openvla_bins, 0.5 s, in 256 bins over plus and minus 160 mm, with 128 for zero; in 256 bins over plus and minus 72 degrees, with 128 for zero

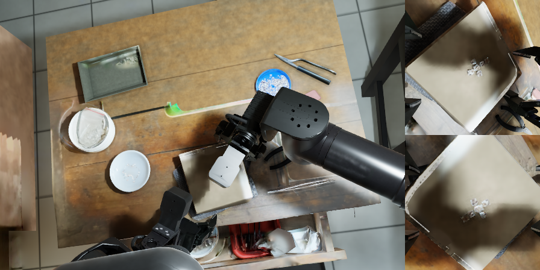R 76 25 978, -11 25 96, -85 -53 4, 69. L -9 173 961, 45 -30 84, 86 40 -32, 73. Camera 991, -16 -22 -96

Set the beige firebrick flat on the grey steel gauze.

128 114 101 128 128 128 191 119 130 98 129 130 137 190
